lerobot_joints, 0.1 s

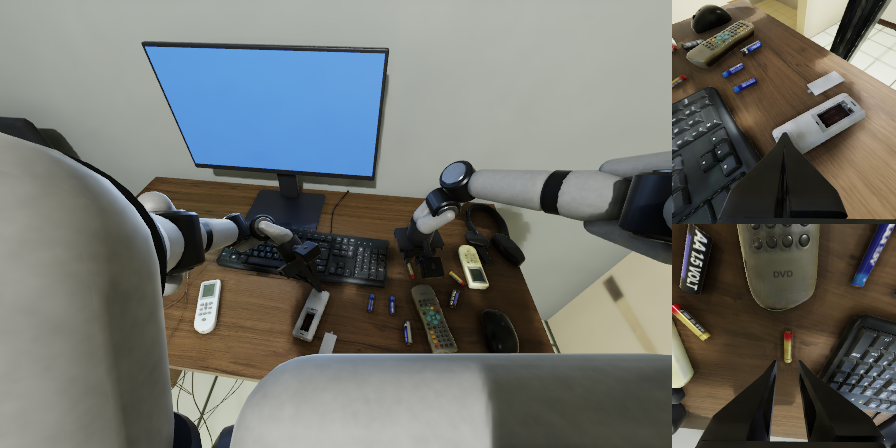R joints -55 29 -70 -70 -61 -52 -44, 483 -128 31, 0 1 -100, -9 100 1, 26. L joints -46 22 -72 -35 23 -59 -85, 403 107 31, -56 -56 -61, -69 72 -3, 0. Torso joints 608. Base. Camera 63 61 597, 70 1 -72, 0 -100 -1
{"right_j1.pos": -55.2, "right_j2.pos": 29.3, "right_j3.pos": -70.1, "right_j4.pos": -70.1, "right_j5.pos": -61.3, "right_j6.pos": -52.2, "right_j7.pos": -44.3, "right_grip.pos": 29, "left_j1.pos": -45.8, "left_j2.pos": 22.3, "left_j3.pos": -71.7, "left_j4.pos": -34.6, "left_j5.pos": 22.7, "left_j6.pos": -59.2, "left_j7.pos": -85.3, "left_grip.pos": 0, "t1.pos": 607.8, "forward.pos": 0.0, "left.pos": 0.0, "turn_left.pos": 0.0}

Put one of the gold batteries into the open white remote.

{"right_j1.pos": -54.6, "right_j2.pos": 28.9, "right_j3.pos": -69.9, "right_j4.pos": -69.3, "right_j5.pos": -62.4, "right_j6.pos": -52.2, "right_j7.pos": -43.7, "right_grip.pos": 29, "left_j1.pos": -45.9, "left_j2.pos": 22.5, "left_j3.pos": -73.1, "left_j4.pos": -35.0, "left_j5.pos": 22.5, "left_j6.pos": -57.8, "left_j7.pos": -85.2, "left_grip.pos": 0, "t1.pos": 607.8, "forward.pos": -0.2, "left.pos": 0.0, "turn_left.pos": 0.0}
